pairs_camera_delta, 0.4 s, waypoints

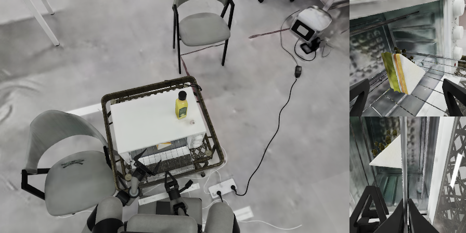R -39 296 1158, -33 -87 37, -3 41 91, 5. L -113 200 1121, 56 -75 34, 80 59 -2, 89. Camera 1296, 0 -41 -91

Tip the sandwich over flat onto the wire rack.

R: position x=+3 y=+5 z=-5 rotation rx=+0.1 ry=+0.3 rz=-0.8 grip=-5 | L: position x=+4 y=-3 z=+7 rotation rx=+0.2 ry=-1.1 rz=-1.0 grip=+1
